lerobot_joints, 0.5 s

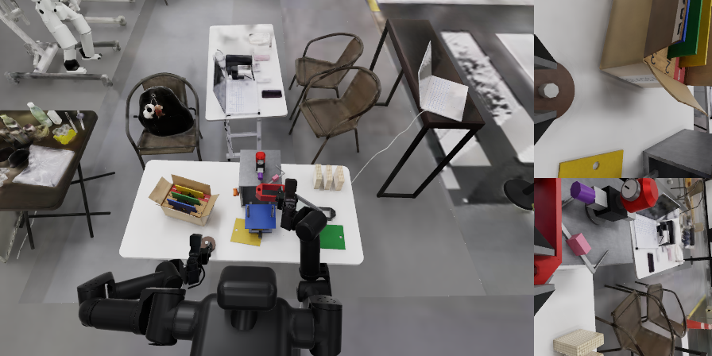R joints -29 -1 6 -120 -56 81 -55, 563 -111 288, 86 6 -51, 4 -100 -5, 27. L joints -12 74 -60 -131 74 0 55, 366 245 76, 76 0 -65, 0 -100 0, 40. Camera -106 -48 1380, 56 2 -83, 6 -100 2
{"right_j1.pos": -28.6, "right_j2.pos": -0.6, "right_j3.pos": 6.0, "right_j4.pos": -120.4, "right_j5.pos": -56.0, "right_j6.pos": 80.9, "right_j7.pos": -55.1, "right_grip.pos": 25, "left_j1.pos": -12.3, "left_j2.pos": 74.0, "left_j3.pos": -60.1, "left_j4.pos": -131.3, "left_j5.pos": 74.5, "left_j6.pos": -0.4, "left_j7.pos": 55.2, "left_grip.pos": 37}

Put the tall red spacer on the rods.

{"right_j1.pos": -27.1, "right_j2.pos": -1.9, "right_j3.pos": 12.8, "right_j4.pos": -119.8, "right_j5.pos": -62.1, "right_j6.pos": 77.5, "right_j7.pos": -63.3, "right_grip.pos": 0, "left_j1.pos": -12.3, "left_j2.pos": 74.0, "left_j3.pos": -60.1, "left_j4.pos": -131.3, "left_j5.pos": 74.5, "left_j6.pos": -0.4, "left_j7.pos": 55.2, "left_grip.pos": 37}
